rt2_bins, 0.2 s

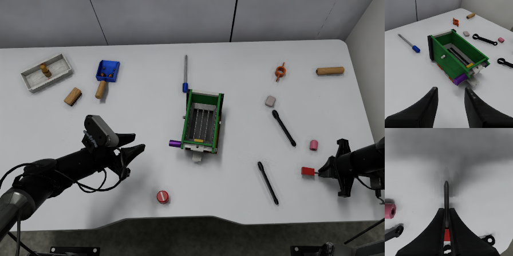R 228 -348 40, 6 29 -95, -99 16 -1, 4. L 272 142 162, 50 -71 -50, -74 -64 17, 33. Camera 9 2 853, 40 0 -92, -1 -100 -1

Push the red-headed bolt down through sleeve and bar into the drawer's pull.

0 139 139 134 130 117 141 255 132 109 133 115 139 130 171
